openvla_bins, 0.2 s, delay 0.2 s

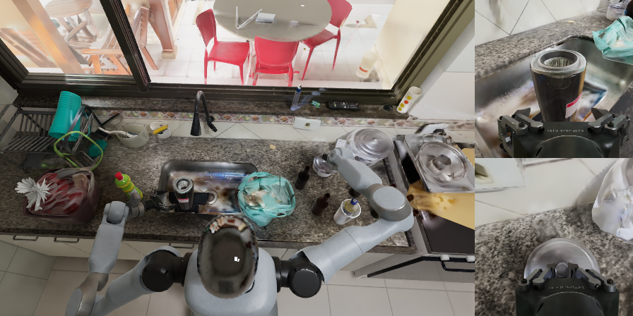R 497 5 1390, 17 3 99, 95 25 -17, 21. L -334 207 1313, 64 -12 76, 66 60 -46, 101. Camera 1287, -1 -53 -85

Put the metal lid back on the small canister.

129 127 130 128 128 128 11 128 128 128 128 128 128 255
